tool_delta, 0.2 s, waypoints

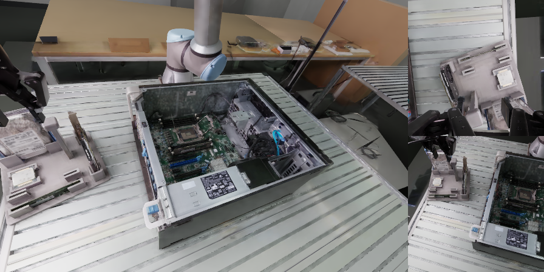R -312 295 261, 1 100 0, -95 1 -33, 54. Camera 500, 13 73 67, 98 -18 0

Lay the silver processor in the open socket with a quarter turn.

R502525500500500489501
